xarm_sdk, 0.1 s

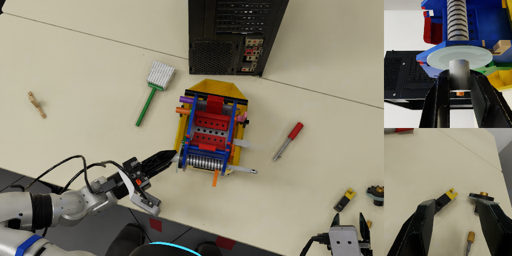R 272 -317 70, 93 4 -37, 23 -85 48, 42. L 267 72 168, 74 -67 0, 0 0 -100, 18. Camera 81 -28 942, 31 10 -95, 30 -96 0
right.set_servo_cartesian([272.0, -316.6, 70.5, 127.3, -52.9, 61.4])
right.set_gripper_position(432)
left.set_servo_cartesian([267.1, 71.6, 167.7, -89.8, -0.1, -132.1])
left.set_gripper_position(186)

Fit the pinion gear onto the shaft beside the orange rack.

right.set_servo_cartesian([280.6, -352.6, 63.4, 131.7, -54.0, 51.2])
right.set_gripper_position(438)
left.set_servo_cartesian([267.1, 71.7, 167.6, -89.8, -0.1, -132.1])
left.set_gripper_position(0)
